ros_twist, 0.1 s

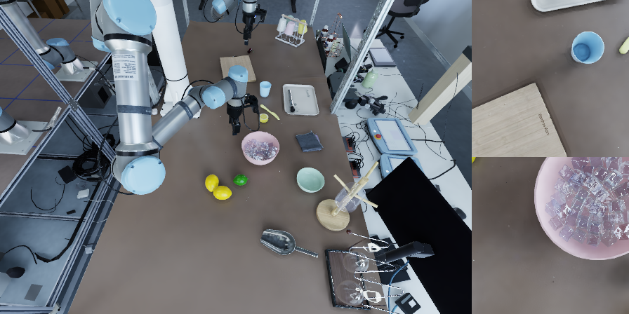R 358 -397 207, -8 1 -100, 29 -96 -3, 76. L 406 239 313, 0 0 -100, -21 -98 0, 78. Camera 421 -1127 1002, -4 57 -82, 100 7 0

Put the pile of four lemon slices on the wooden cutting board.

right_twist: {linear: {x: -0.001, y: -0.010, z: 0.003}, angular: {x: 0.00, y: -0.02, z: -0.03}}
right_gripper: {position: 0.076}
left_twist: {linear: {x: 0.000, y: 0.000, z: 0.000}, angular: {x: 0.00, y: 0.00, z: 0.00}}
left_gripper: {position: 0.078}
